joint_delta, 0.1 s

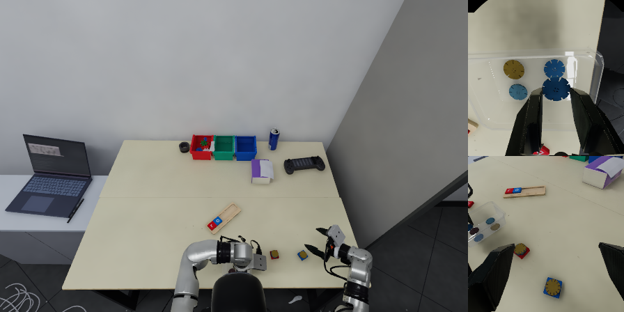R joints -11 -63 -23 17 32 27 78, 289 -289 157, 60 68 -41, 71 -69 -11, 84. L joints -95 13 -74 0 -77 91 -4, 217 -18 60, 4 -1 -100, -100 7 -4, 27. Camera -48 17 1029, 65 -2 -76, -3 -100 0

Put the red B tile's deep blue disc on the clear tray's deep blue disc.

L505490435526479433528495
